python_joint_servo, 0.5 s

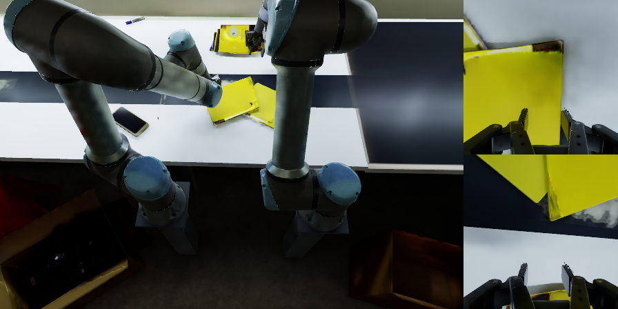R joints 92 -58 89 -120 -78 -4, 650 -45 74, -2 22 -97, -11 97 22, 48. L joints 61 -83 136 -154 -98 -51, 427 134 41, 8 -21 -97, -37 90 -22, 48. Camera -338 1 970, 49 3 -87, 4 -100 -2
right.servo_j([1.606, -1.013, 1.549, -2.101, -1.353, -0.063])
right.gripper.move(0.048)
left.servo_j([1.062, -1.440, 2.368, -2.691, -1.717, -0.896])
left.gripper.move(0.048)

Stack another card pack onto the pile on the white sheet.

right.servo_j([1.618, -1.260, 2.005, -2.289, -1.354, -0.145])
